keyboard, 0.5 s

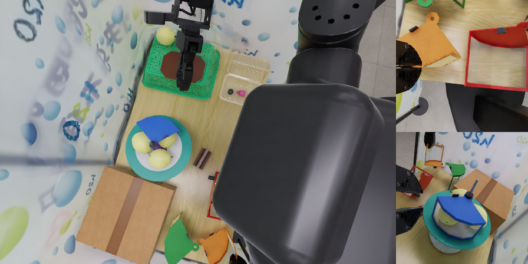R -49 632 251, -17 63 -75, -35 68 65, 21. L 132 802 -333, -13 97 20, 98 16 -13, 3. Camera 973, 0 99 16, 100 0 0

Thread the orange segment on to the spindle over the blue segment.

R> a38 r52 s96 k30 q11 l12 L> a26 r26 w79 i15 q7 j6 x3
